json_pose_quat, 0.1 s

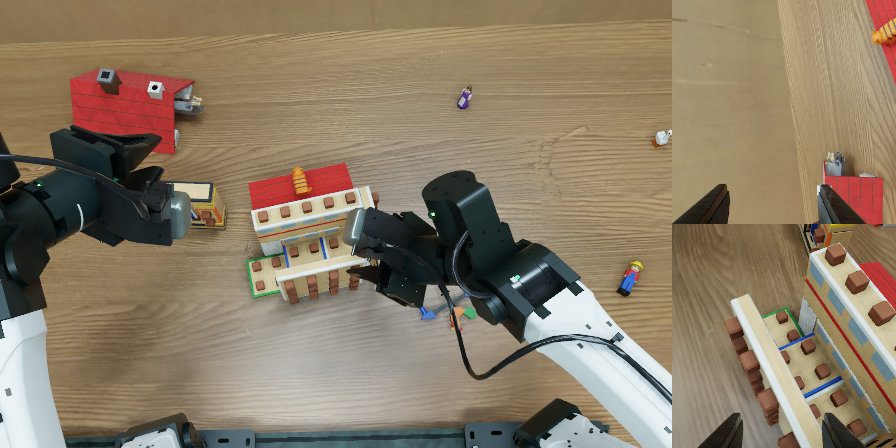R 236 -2 203, 21 73 -65, 96 -26 2, 33. L 303 220 375, 68 -47 -56, -58 12 -80, 36. Camera 34 36 906, 34 -1 -94, -3 -100 0
{"right": {"position": [0.236, -0.002, 0.203], "rotation": [0.248, -0.719, -0.553, -0.339], "gripper": 0.033}, "left": {"position": [0.303, 0.220, 0.375], "rotation": [0.166, -0.499, 0.730, -0.437], "gripper": 0.036}}

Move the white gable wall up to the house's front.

{"right": {"position": [0.230, 0.000, 0.191], "rotation": [0.255, -0.720, -0.558, -0.325]}, "left": {"position": [0.295, 0.256, 0.370], "rotation": [0.204, -0.489, 0.693, -0.488]}}
